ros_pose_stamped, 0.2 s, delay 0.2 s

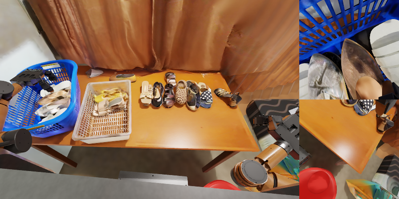R 450 -541 252, 56 2 -83, -2 100 2, 150, tips -94 -46 167, -184 -207 115, -161 -231 111, -37 -90 43, -19 -109 35. L 707 780 136, 0 -18 -98, 75 65 -12, 102, tips -95 61 159, -141 169 148, -116 190 146, -36 90 43, -18 109 35. Base. Head 4 50. Camera 95 3 797, 64 6 -77, 8 -100 -1
right_pose: {position: {x: 0.4504, y: -0.5413, z: 0.2516}, orientation: {x: -0.008, y: 0.956, z: 0.010, w: 0.294}}
right_gripper: {position: 0.1500}
right_thumb: {thumb_x: -0.0939, thumb_y: -0.0456, thumb_z: 0.1671}
right_index: {index_x: -0.1840, index_y: -0.2068, index_z: 0.1150}
right_middle: {middle_x: -0.1607, middle_y: -0.2311, middle_z: 0.1108}
right_ring: {ring_x: -0.0373, ring_y: -0.0903, ring_z: 0.0426}
right_little: {little_x: -0.0189, little_y: -0.1090, little_z: 0.0346}
left_pose: {position: {x: 0.7069, y: 0.7804, z: 0.1358}, orientation: {x: 0.409, y: 0.908, z: -0.085, w: 0.037}}
left_gripper: {position: 0.1018}
left_thumb: {thumb_x: -0.0949, thumb_y: 0.0609, thumb_z: 0.1590}
left_index: {index_x: -0.1406, index_y: 0.1688, index_z: 0.1484}
left_middle: {middle_x: -0.1162, middle_y: 0.1896, middle_z: 0.1460}
left_ring: {ring_x: -0.0365, ring_y: 0.0903, ring_z: 0.0433}
left_little: {little_x: -0.0181, little_y: 0.1089, little_z: 0.0353}
base: {forward: 0.0000, left: 0.0000, turn_left: 0.000}
head: {pan: 0.069, tilt: 0.870}

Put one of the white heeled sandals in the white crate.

right_pose: {position: {x: 0.4505, y: -0.5413, z: 0.2517}, orientation: {x: -0.008, y: 0.956, z: 0.011, w: 0.295}}
right_index: {index_x: -0.1835, index_y: -0.2064, index_z: 0.1158}
right_middle: {middle_x: -0.1600, middle_y: -0.2305, middle_z: 0.1116}
right_ring: {ring_x: -0.0375, ring_y: -0.0905, ring_z: 0.0422}
right_little: {little_x: -0.0190, little_y: -0.1091, little_z: 0.0344}
left_pose: {position: {x: 0.7064, y: 0.7798, z: 0.1183}, orientation: {x: 0.409, y: 0.908, z: -0.086, w: 0.036}}
left_gripper: {position: 0.1010}
left_thumb: {thumb_x: -0.0945, thumb_y: 0.0606, thumb_z: 0.1592}
left_index: {index_x: -0.1404, index_y: 0.1686, index_z: 0.1484}
left_middle: {middle_x: -0.1163, middle_y: 0.1896, middle_z: 0.1460}
left_ring: {ring_x: -0.0366, ring_y: 0.0903, ring_z: 0.0432}
left_little: {little_x: -0.0182, little_y: 0.1090, little_z: 0.0352}
base: {forward: -0.0001, left: 0.0000, turn_left: 0.000}
